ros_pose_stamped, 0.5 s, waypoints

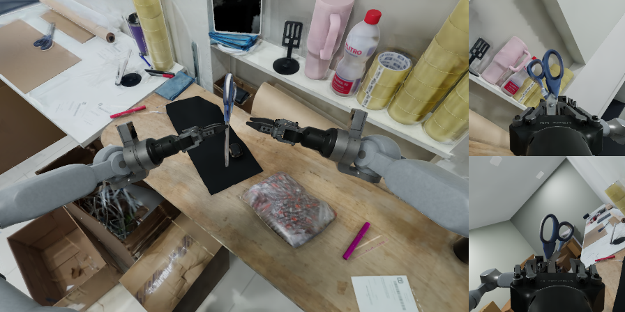R 531 100 311, 1 100 7, 78 4 -63, 64. L 510 164 296, 48 -83 26, -75 -24 62, 20. Camera 98 15 805, 54 16 -82, 28 -96 0
right_pose: {position: {x: 0.5308, y: 0.1000, z: 0.3108}, orientation: {x: -0.616, y: -0.291, z: -0.320, w: 0.659}}
right_gripper: {position: 0.0636}
left_pose: {position: {x: 0.5101, y: 0.1638, z: 0.2962}, orientation: {x: 0.598, y: -0.104, z: 0.511, w: 0.609}}
left_gripper: {position: 0.0204}

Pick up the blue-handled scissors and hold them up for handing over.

right_pose: {position: {x: 0.5315, y: 0.1577, z: 0.3143}, orientation: {x: -0.612, y: -0.302, z: -0.327, w: 0.654}}
right_gripper: {position: 0.0632}
left_pose: {position: {x: 0.5098, y: 0.1638, z: 0.2970}, orientation: {x: 0.597, y: -0.106, z: 0.511, w: 0.610}}
left_gripper: {position: 0.0000}
